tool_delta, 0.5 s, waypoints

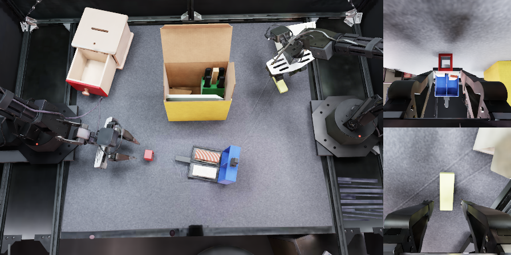R 296 960 462, 1 100 0, 92 -1 39, 43. L -185 962 213, 81 58 -14, 17 1 99, 43. Camera 1010, -1 96 29, 100 1 0

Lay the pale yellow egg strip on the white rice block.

R501500534500500500501 L503500501500501501500
